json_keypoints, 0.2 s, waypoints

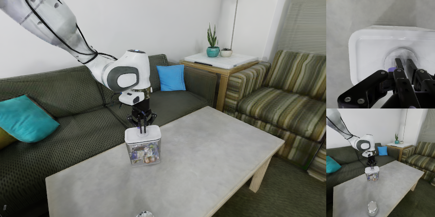R 676 163 176, -1 3 -100, 81 -59 -3, 13. Camera 308 -325 616, 63 61 -48, 68 -73 -2
{"arm": {"points": [676.4, 158.8, 296.3, 662.1, 172.7, 176.8, 689.0, 153.0, 175.9]}}

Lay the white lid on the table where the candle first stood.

{"arm": {"points": [673.5, 159.3, 300.4, 643.4, 183.0, 180.8, 703.2, 139.3, 180.0]}}
